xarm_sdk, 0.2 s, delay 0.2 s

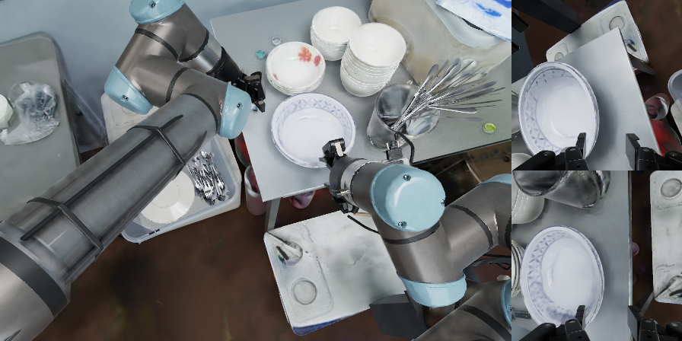R 352 -236 120, 48 -6 -87, -87 7 -49, 50. L 548 -133 127, -19 -44 -88, 33 81 -48, 46. Camera 148 -4 756, 37 -13 -92, -32 -95 0
right.set_servo_cartesian([352.1, -235.6, 120.2, -150.9, -1.1, -95.0])
right.set_gripper_position(490)
left.set_servo_cartesian([548.2, -132.7, 127.3, -151.3, -0.2, 157.7])
left.set_gripper_position(444)

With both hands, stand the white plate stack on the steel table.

right.set_servo_cartesian([306.0, -176.3, 203.3, -150.6, -1.2, -95.0])
right.set_gripper_position(489)
left.set_servo_cartesian([593.0, -70.6, 211.7, -151.3, -0.1, 157.7])
left.set_gripper_position(439)
